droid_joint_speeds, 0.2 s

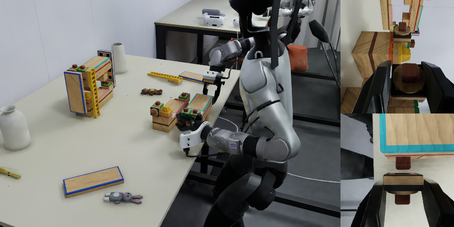R joints -29 -80 30 -35 27 35 53, 185 -132 45, 1 48 -88, 100 -1 0, 31. L joints 23 32 -15 -31 -108 -2 -14, 229 117 82, 94 -34 1, 0 2 100, 31. Camera -87 1000 638, 31 -81 -49, -93 -36 0

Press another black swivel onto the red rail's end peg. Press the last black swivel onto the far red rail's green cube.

[0.00, 0.01, 0.01, 0.02, -0.01, 0.00, 0.02, 1.00, 0.03, -0.14, 0.14, 0.02, 0.06, 0.19, 0.06, 1.00]
